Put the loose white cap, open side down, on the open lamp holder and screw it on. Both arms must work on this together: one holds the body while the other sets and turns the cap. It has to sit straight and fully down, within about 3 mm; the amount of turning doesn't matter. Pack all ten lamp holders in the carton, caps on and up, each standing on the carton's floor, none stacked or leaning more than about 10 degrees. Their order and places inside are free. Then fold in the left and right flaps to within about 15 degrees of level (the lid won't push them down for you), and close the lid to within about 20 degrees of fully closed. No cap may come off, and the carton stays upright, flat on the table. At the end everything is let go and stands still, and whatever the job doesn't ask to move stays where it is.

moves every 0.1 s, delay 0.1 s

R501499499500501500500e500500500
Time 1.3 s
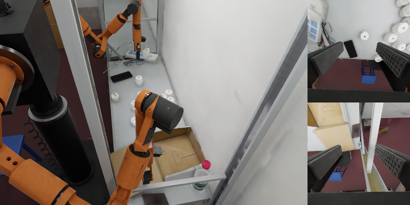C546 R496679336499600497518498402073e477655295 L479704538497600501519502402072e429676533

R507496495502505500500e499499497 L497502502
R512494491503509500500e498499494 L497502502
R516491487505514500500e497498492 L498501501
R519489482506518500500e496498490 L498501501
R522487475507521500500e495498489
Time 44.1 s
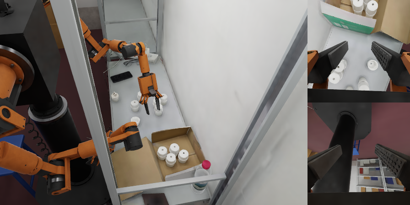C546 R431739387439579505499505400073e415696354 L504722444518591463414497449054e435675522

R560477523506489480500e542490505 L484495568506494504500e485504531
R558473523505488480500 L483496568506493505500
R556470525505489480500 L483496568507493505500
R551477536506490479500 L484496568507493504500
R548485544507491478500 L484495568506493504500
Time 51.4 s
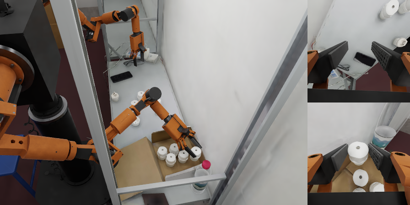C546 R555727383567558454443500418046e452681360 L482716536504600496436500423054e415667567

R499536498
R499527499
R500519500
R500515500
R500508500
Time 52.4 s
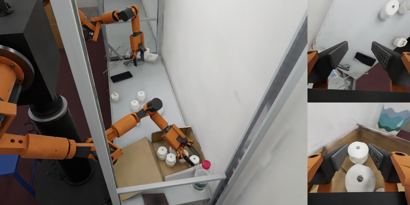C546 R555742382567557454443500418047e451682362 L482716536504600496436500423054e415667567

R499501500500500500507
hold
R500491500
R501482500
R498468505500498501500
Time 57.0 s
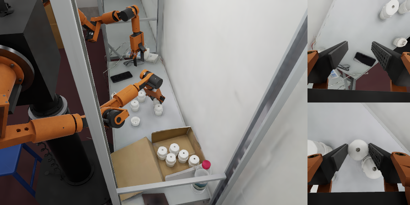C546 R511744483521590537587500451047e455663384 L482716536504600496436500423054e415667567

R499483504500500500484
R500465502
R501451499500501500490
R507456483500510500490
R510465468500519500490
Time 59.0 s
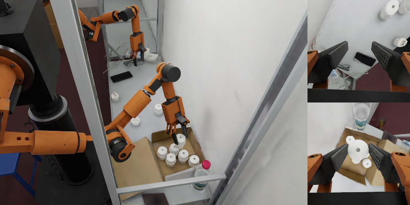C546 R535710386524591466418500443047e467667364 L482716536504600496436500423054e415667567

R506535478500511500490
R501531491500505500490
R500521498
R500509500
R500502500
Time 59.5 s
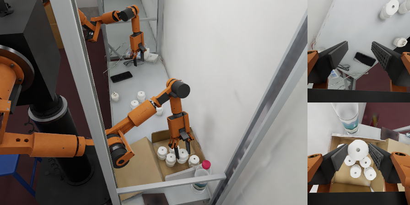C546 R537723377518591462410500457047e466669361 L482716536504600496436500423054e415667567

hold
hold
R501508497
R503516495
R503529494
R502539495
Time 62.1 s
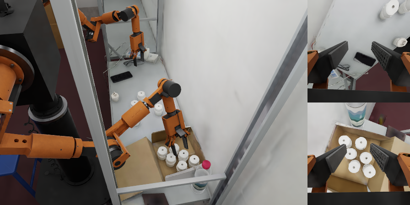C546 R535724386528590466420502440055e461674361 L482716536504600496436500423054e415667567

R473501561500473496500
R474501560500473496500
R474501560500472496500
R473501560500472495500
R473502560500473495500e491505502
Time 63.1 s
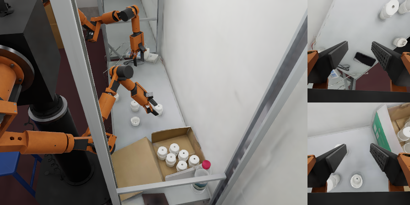C546 R508725450556582512512507401055e445682369 L482716536504600496436500423054e415667567

R473505560500473496500
R473505559500473496500
R474504558500473496500
R474503558500474496500
R478503549500478496500
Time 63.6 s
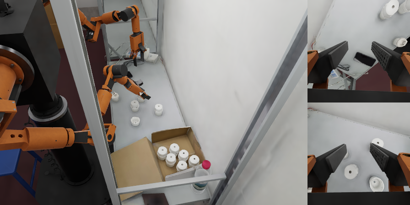C546 R494728481548579539559503419055e445679374 L482716536504600496436500423054e415667567

R482502540500482497500
R489501526500489498500
R493500516500493499500e492499507
R497500508500496500500e492502504
R498500502
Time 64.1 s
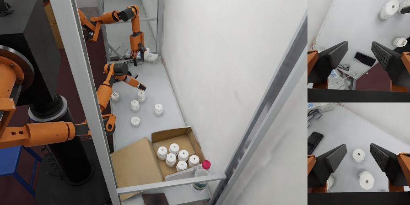C546 R487729497541577549577500437055e444676379 L482716536504600496436500423054e415667567

hold
hold
hold
hold
R502509500500500500518
R503519499500500500518
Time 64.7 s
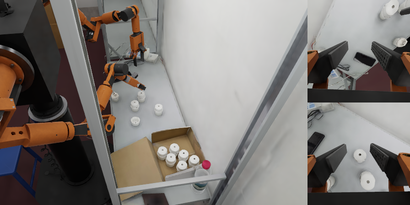C546 R486729497540577550578501437057e443676379 L482716536504600496436500423054e415667567

R502528498500500500513
R501533499
R500527499e485507501
R500519500e485506502
R499510501
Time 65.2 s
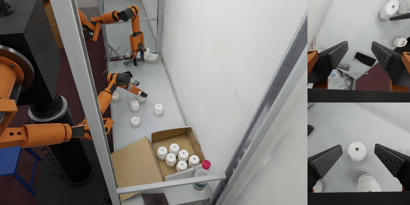C546 R488743497540577550578500437071e439679379 L482716536504600496436500423054e415667567

R500503500
hold
hold
hold
R500500500500500500460
R500500500500500500460
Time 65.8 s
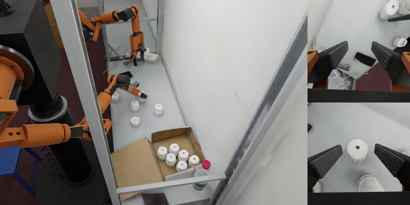C546 R487745497540577550577501437067e438679379 L482716536504600496436500423054e415667567

R499500500500500500468
R500500500500500500485
R501492499500501500485
R500484499500501500485
R503472490500505500490
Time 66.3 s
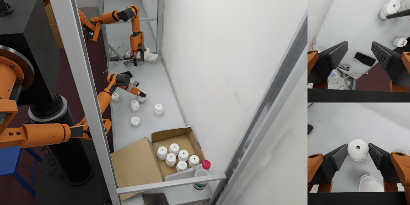C546 R487742497540577550577501437046e438680379 L482716536504600496436500423054e415667567

R506465480500510500490
R511470462500518499490
R515478448500526500490
R517483441499529500490
R517483440499529500490
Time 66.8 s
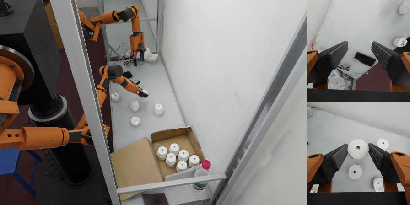C546 R493727479554577535553501415046e436682376 L482716536504600496436500423054e415667567

R517482439500529500490
R518482438500530500490
R517483439499530500490e510496500
R517482439499530500490e516493500
R518482439499530499490
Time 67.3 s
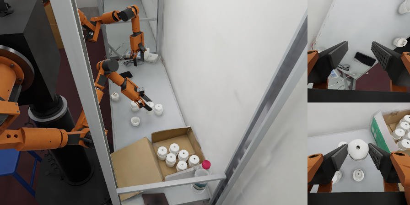C546 R502719446563577500499500400046e435683376 L482716536504600496436500423054e415667567

R517485438500530499490
R517489438500530500490
R518492437500531500490e524491495
R518496437500531500490e528490492
R518497436499531500490
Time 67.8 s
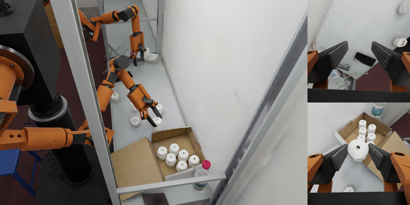C546 R511713413553577465445501416046e443679375 L482716536504600496436500423054e415667567

R516499437499531500490
R517499437500531500490
R516501442500529500490
R514503447500526500490e527488485
R510514463500518500490e518494486
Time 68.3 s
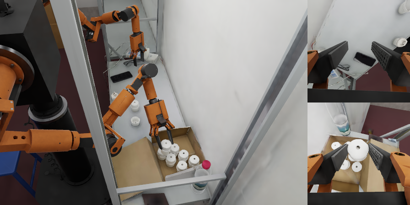C546 R519713381527577442409500459046e455674370 L482716536504600496436500423054e415667567

R507524475499512500490
R503523489500506501490
R501517497
R500509500
R500502500
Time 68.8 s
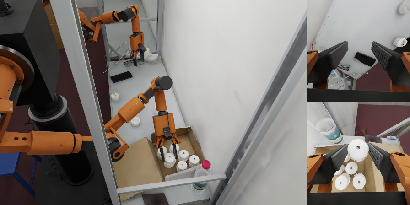C546 R522722371517577438404500473046e459673366 L482716536504600496436500423054e415667567

hold
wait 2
R501508499
R503517499
R503529498
R501539497
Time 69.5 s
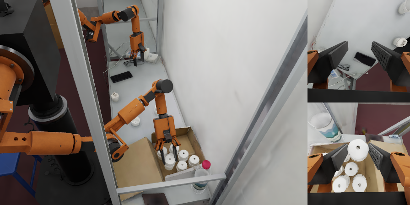C546 R523727371517577438404500474046e458674366 L482716536504600496436500423054e415667567

R500535497
R500527498
R500520499
R499515500
R500507500
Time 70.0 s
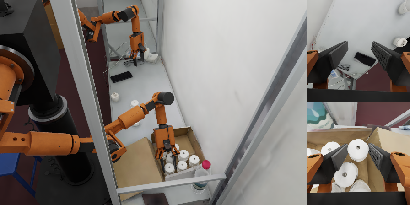C546 R523742370517577438404500474046e456676366 L482716536504600496436500423054e415667567

hold
hold
hold
R500500500500500500514
R500500500500500500510
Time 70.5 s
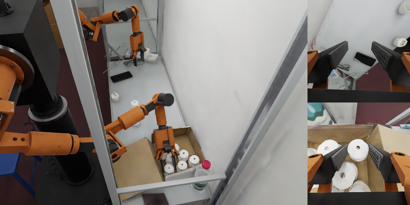C546 R523743370516577438404499474047e455676366 L482716536504600496436500423054e415667567

R500500500500500500508
hold
R500491500
R500482500
R499467506500497500500
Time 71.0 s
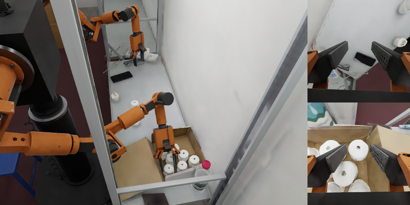C546 R523741371517577439404499473054e455676366 L482716536504600496436500423054e415667567

R499454511500494501500
R498461529501484502500e504497501
R497473546502476503500e499499504
R494488559502469504500
R494497567502465505500
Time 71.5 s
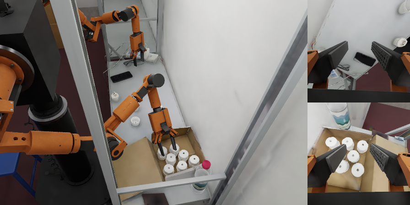C546 R522724385530579447415496447054e456675367 L482716536504600496436500423054e415667567

R493501570502465506500
R494500569503465505500
R493501570503464505500
R493503569503464505500
R493505569503465505500e506493505
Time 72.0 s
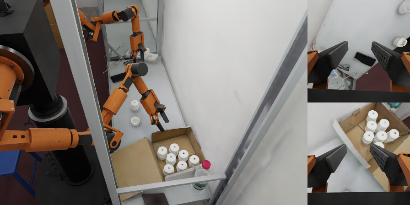C546 R519724422548585478468493406054e452675372 L482716536504600496436500423054e415667567

R493506569503465505500e508490506
R493507567502465505500
R493508566502466505500
R494507555502472505500
R495505546502478504500
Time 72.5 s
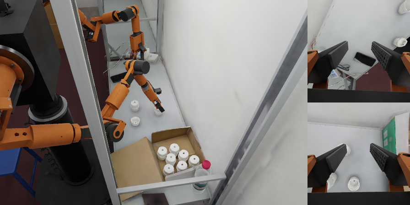C546 R515728457543590512532497405054e455671376 L482716536504600496436500423054e415667567

R497503530502486503500
R498501519501491502500
R499501508500496501500
R500500503
hold
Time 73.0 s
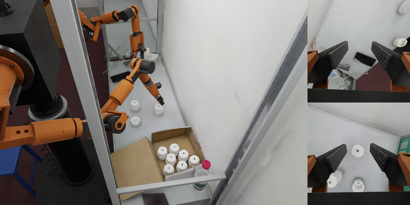C546 R514730469536591521551500414054e456666380 L482716536504600496436500423054e415667567

hold
hold
R500509501500500499518
R499518501500500500518
R498527501500500500513
R499532501
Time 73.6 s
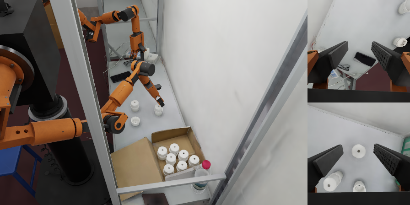C546 R514735470536591522551500414070e455667380 L482716536504600496436500423054e415667567

R499527500
R499519500
R499510500
R500502501
hold
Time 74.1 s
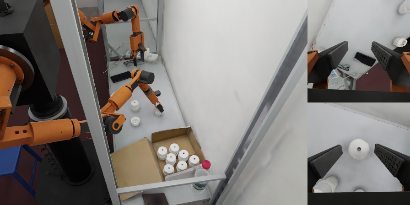C546 R513745470536591522550500414071e452669381 L482716536504600496436500423054e415667567

hold
hold
hold
R500500500500500500460
R500500500500500500460
R500500500500500500468
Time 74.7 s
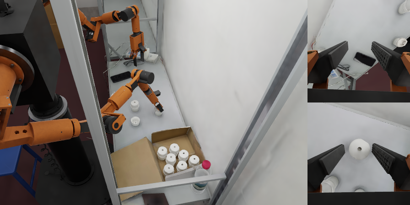C546 R513745470536591522551500414054e452669381 L482716536504600496436500423054e415667567

R500500500500500500485
R500492500500500500485
R500484499500500500485
R505470490500504500490
R510459481500509500490
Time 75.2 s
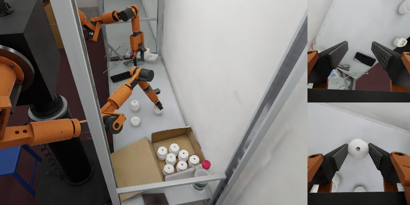C546 R513740469536591521550500413046e454669380 L482716536504600496436500423054e415667567

R520461466500516500490
R526467453500521500490
R528470447500523500490
R528470447500523500490
R529474446499524500490
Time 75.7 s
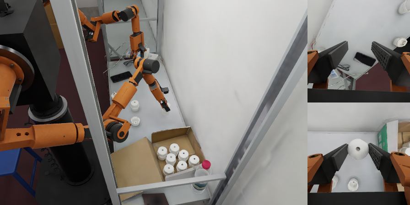C546 R524721448541591508518501402046e461667374 L482716536504600496436500423054e415667567

R530478445500525500490
R530485443500525500490
R531491441499526500490e509496490
R529498445499525500490e507497492
R526502449500523500490
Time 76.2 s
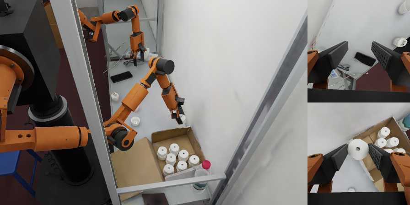C546 R540713419540591488472500404046e467664368 L482716536504600496436500423054e415667567

R519514463500516500490
R513525476500510500490
R506524488500505500490
R501518496
R500509499
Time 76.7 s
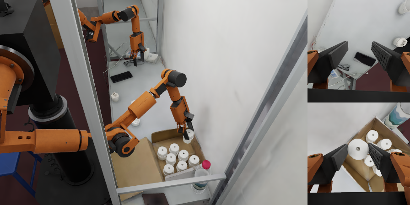C546 R547722404536591480451500413046e469665364 L482716536504600496436500423054e415667567

R500502500
Re496502503
hold
hold
hold
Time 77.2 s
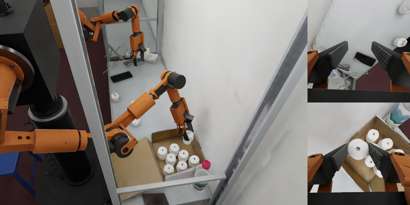C546 R547723404536591480451500413046e468666365 L482716536504600496436500423054e415667567

hold
R503508498
R507515496
R505528498
R502537499
R499535500
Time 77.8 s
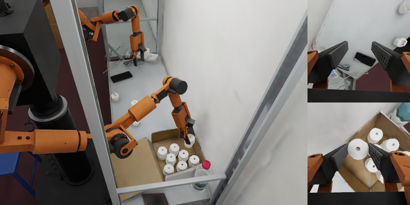C546 R549732403536591480451500413046e467666364 L482716536504600496436500423054e415667567

R499529500
R500521501
R500515500
R500508500
R500502500
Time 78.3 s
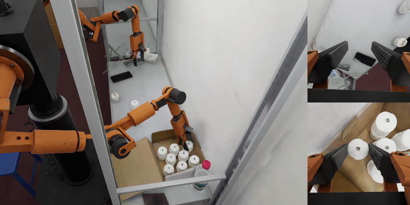C546 R549744403536591480451500413046e465668365 L482716536504600496436500423054e415667567

hold
hold
R500500501500500499514
R500500501500500499510
R500500500500500500508
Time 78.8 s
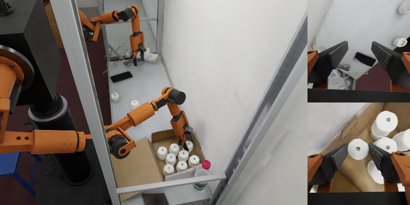C546 R549744403536591480451500413050e465669365 L482716536504600496436500423054e415667567

hold
R500491500
R500482500
R496465504500497500500
R492452509500495501500
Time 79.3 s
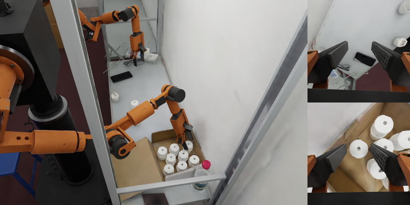C546 R549738404537591480452500412054e465669365 L482716536504600496436500423054e415667567

R479461522499487502500
R467473535499479502500
R456489544500474503500
R452498548500471504500
R450503550499470504500
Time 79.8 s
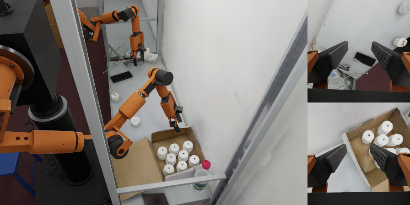C546 R534723420538592492485498401054e462671366 L482716536504600496436500423054e415667567

R451503550499470503500
R450505551499470503500
R451506550499470504500
R451506550499470504500
R451506550500471504500
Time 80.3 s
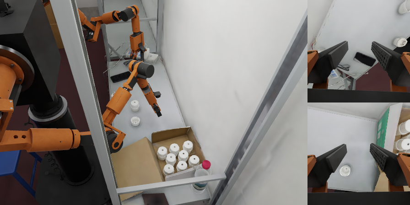C546 R508726446531595510541496409054e454674372 L482716536504600496436500423054e415667567

R450506550500471504500
R451506550499471504500
R458505543499475503500
R464503537500479502500
R476503524500486502500
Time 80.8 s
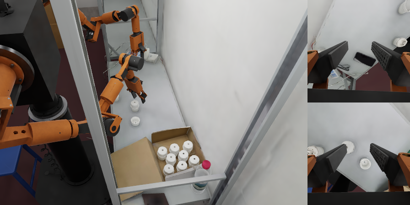C546 R483729471516596521581499441054e450670382 L482716536504600496436500423054e415667567

R487501514500491501500
R495500506500496500500
R500499502
hold
hold
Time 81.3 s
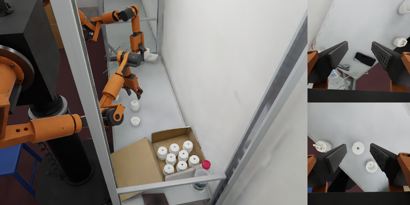C546 R478729477512597523587500451054e454665384 L482716536504600496436500423054e415667567

hold
hold
R499510500500500500518
R499519500500500500518
R499528499500500500513
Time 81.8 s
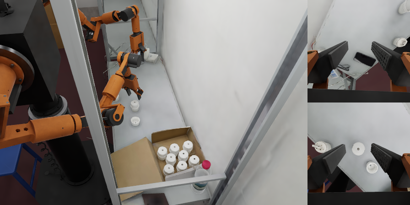C546 R478732477512597523587501451064e453666383 L482716536504600496436500423054e415667567

R500533500
R500528499
R499520500
R499510500
R500503500
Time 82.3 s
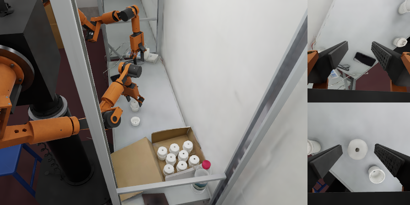C546 R478745476513597523587500451071e451669382 L482716536504600496436500423054e415667567

hold
hold
hold
R500500500500500500460
R500500500500500500460
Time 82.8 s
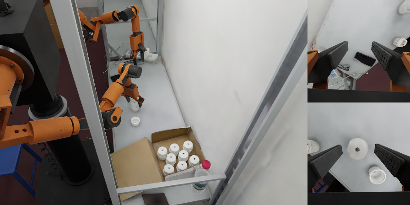C546 R478746476513597523587500451067e451669382 L482716536504600496436500423054e415667567

R500500500500500500468
R500500500500500500484
R500500500500500500484
R500500500500500500484
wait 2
R501491500
R501482499
